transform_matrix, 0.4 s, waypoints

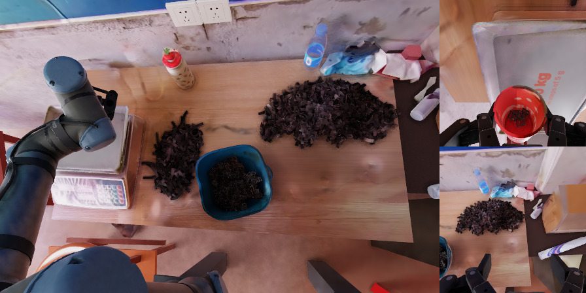R 379 -339 429, 48 -2 -88, -4 -100 0, 87. L 555 550 178, 2 47 -88, -100 4 0, 61. Camera 293 -4 851, 24 18 -95, 4 -98 -18
right matrix: 0.878 -0.044 0.477 0.379 -0.041 -0.999 -0.017 -0.339 0.477 -0.004 -0.879 0.429; gripper: 0.087
left matrix: -0.033 -0.999 0.021 0.555 -0.881 0.039 0.471 0.550 -0.472 -0.003 -0.882 0.178; gripper: 0.061

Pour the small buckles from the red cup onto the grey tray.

left matrix: -0.029 -0.999 0.028 0.554 -0.676 0.040 0.736 0.543 -0.736 0.002 -0.677 0.174; gripper: 0.020
